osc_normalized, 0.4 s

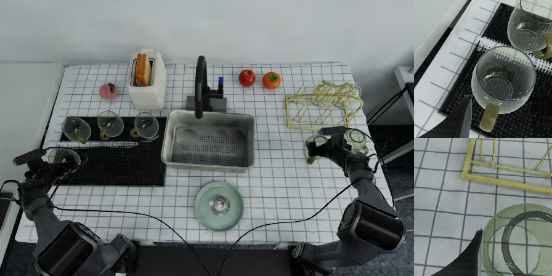R 393 -398 85, 65 7 -75, 12 -99 1, 83. L 271 542 150, 62 29 -72, 44 -90 2, 100. Camera 9 -1 937, 42 3 -91, 3 -100 -2

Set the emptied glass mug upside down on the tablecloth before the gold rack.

[0.006, -0.002, 0.007, 0.000, 0.000, 0.000, 0.14, -0.001, 0.001, 0.003, -0.001, -0.005, 0.009, -1.00]
